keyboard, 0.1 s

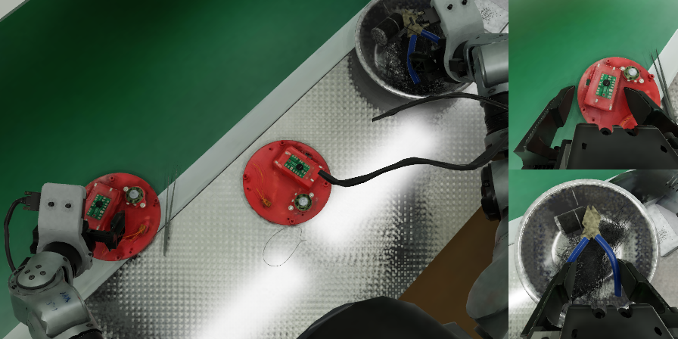R 265 697 415, -16 83 54, 95 -2 30, 56. L -223 716 177, 9 70 71, 99 0 -12, 74. Camera 729, 0 95 32, 100 0 0

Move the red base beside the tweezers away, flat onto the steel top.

R> f2 x41 L> f1
